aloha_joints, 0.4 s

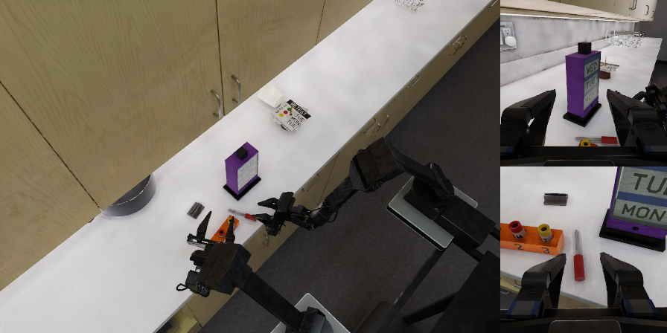R joints 57 47 22 45 -50 -16, 379 75 73, 85 29 -44, 33 -94 0, 42. L joints 18 42 34 77 -94 -12, 404 213 196, 51 -86 11, -86 -51 0, 65. Camera 29 487 1264, 35 -37 -86, -71 -70 1
[0.321, 0.730, 0.588, 1.340, -1.647, -0.217, 0.99, 0.994, 0.827, 0.389, 0.794, -0.864, -0.285, 0.65]

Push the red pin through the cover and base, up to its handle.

[0.321, 0.730, 0.588, 1.340, -1.647, -0.217, 1.00, 1.000, 0.874, 0.381, 0.758, -0.860, -0.252, 0.65]
